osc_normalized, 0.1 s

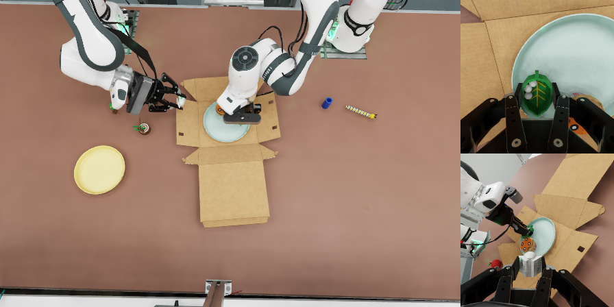R 388 -154 142, 1 79 -62, 61 -49 -62, 41. L 392 61 27, 0 0 -100, -1 -100 0, 47. Camera 838 29 927, -32 -1 -95, -2 100 0

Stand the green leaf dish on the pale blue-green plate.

[0.000, 0.000, 0.000, 0.000, 0.000, 0.000, 0.39, 0.000, 0.000, 0.000, 0.000, 0.000, 0.000, 0.26]
